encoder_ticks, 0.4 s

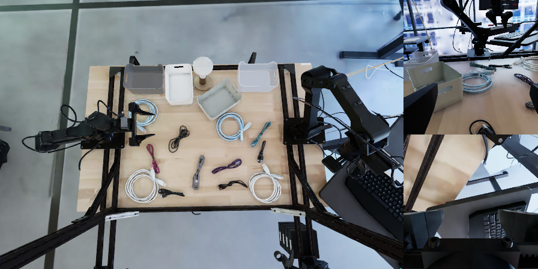R joints 115 48 50 -70 -11 -6, -144 -557 174, -27 -33 -91, 54 -83 14, 80. L joints 11 1 0 0 9 5, 17 216 186, 2 -100 -3, -100 -2 -9, 80. Camera -164 16 924, 18 -1 -98, -2 -100 0
3356,2592,2618,1249,1920,1979,80,2177,2060,2053,2047,2152,2108,80

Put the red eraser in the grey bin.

3414,2598,2598,1314,1898,1969,80,2177,2060,2053,2047,2152,2108,80
